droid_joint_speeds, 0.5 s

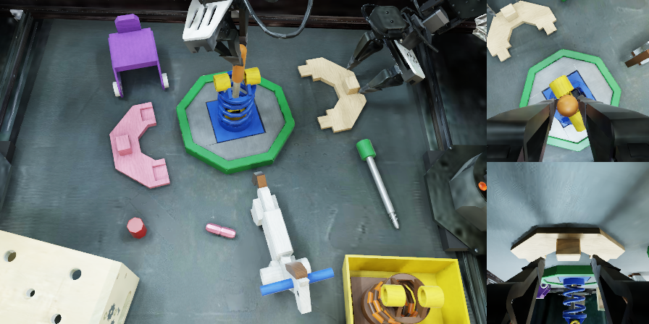R joints -77 10 42 53 55 -130, 251 -267 42, -17 62 -76, -97 -26 0, 54. L joints 26 18 -13 -19 64 46, 169 -26 199, -12 -45 -88, -96 28 -1, 19. Camera -261 -11 699, 44 -4 -90, 1 -100 5

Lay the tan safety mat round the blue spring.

[0.02, 0.03, 0.02, 0.04, -0.04, -0.04, 0.08, 0.02, 0.04, -0.55, 0.05, 0.48, -0.17, 1.00]
